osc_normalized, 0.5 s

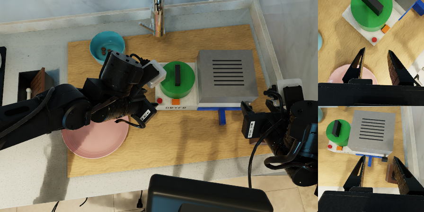R 386 -150 218, 75 17 -64, 22 -98 0, 49. L 391 96 155, 42 -38 -82, -67 -74 0, 39. Camera 208 44 702, 30 4 -95, 13 -99 0

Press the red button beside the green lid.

done
